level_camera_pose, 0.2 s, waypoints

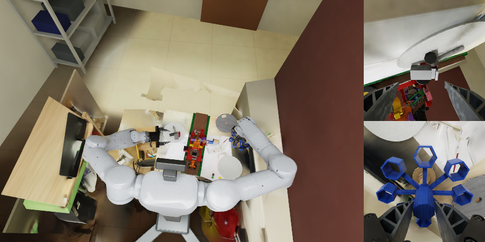R 405 1231 547, 18 97 18, -70 0 71, 27. L -55 1303 588, 90 39 18, -5 -33 94, 66. Camera 1355, 2 88 48, 100 -2 0
R601808387518597518430500571027 L486826397590539518495467594066

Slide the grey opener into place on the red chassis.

R601808387518597518430500571000 L485826398589540519495466594067
